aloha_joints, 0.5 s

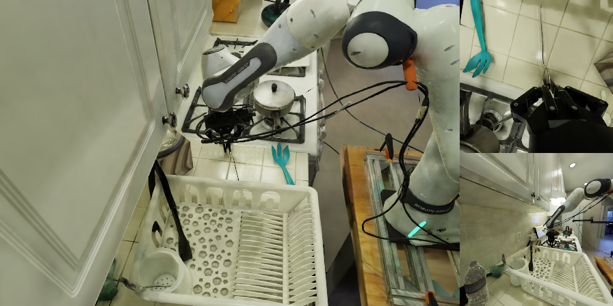R joints -14 37 -7 -104 15 129 43, 562 -179 24, -14 20 -97, 95 30 -8, 9. Camera 447 557 852, 9 -65 -75, -99 -14 0
[-0.239, 0.642, -0.129, -1.823, 0.263, 2.248, 0.758, 0.11]

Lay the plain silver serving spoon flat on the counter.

[-0.239, 0.633, -0.130, -1.833, 0.262, 2.245, 0.757, 0.33]
